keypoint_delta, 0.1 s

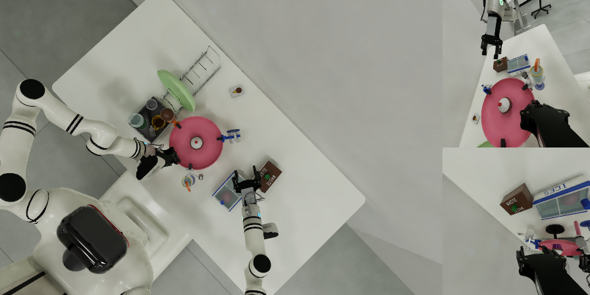R 99 1168 -2, -6 56 82, -94 25 -23, 59. L -146 1233 42, 56 82 -15, -68 36 -64, 4. Camera 1354, 1 100 7, 100 -1 0

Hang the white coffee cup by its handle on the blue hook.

R500500499505500500496502498 L500500500503498503497502497
